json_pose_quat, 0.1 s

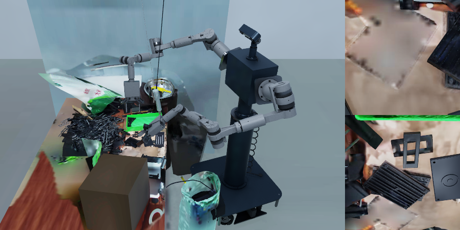R 605 -263 143, 8 25 -97, -96 27 -1, 78. L 635 -32 94, 69 -24 -68, -33 -94 -1, 79. Camera 946 1414 1274, -28 -78 -56, -94 34 0
{"right": {"position": [0.605, -0.263, 0.143], "rotation": [0.108, -0.601, 0.788, 0.074], "gripper": 0.078}, "left": {"position": [0.635, -0.032, 0.094], "rotation": [0.062, 0.903, -0.156, 0.395], "gripper": 0.079}}

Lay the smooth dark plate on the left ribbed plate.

{"right": {"position": [0.602, -0.264, 0.138], "rotation": [0.103, -0.602, 0.788, 0.075], "gripper": 0.081}, "left": {"position": [0.636, -0.027, 0.090], "rotation": [0.056, 0.906, -0.139, 0.395], "gripper": 0.081}}
